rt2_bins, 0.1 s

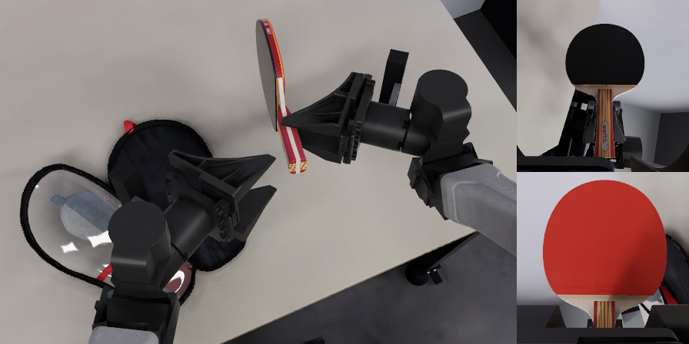R 434 -112 200, 62 78 -11, -22 4 -97, 25. L 373 -58 214, 57 -80 -17, 24 -4 97, 63. Camera 137 37 841, 37 -13 -92, -33 -94 0

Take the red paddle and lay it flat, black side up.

0 128 128 128 128 128 128 255 128 128 128 128 128 128 36
